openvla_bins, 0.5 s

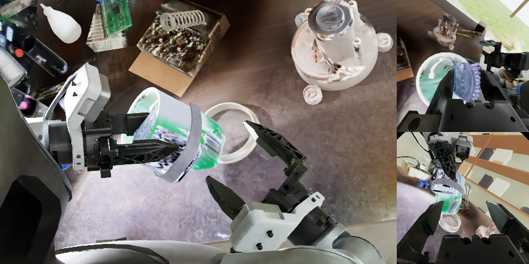R 39 28 643, -68 -65 33, 47 -74 -49, 82. L -39 5 661, 98 -7 21, 21 61 -76, 41. Camera 705, -34 -36 -87

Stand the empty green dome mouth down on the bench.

121 133 128 134 111 116 255 134 124 124 119 140 119 0
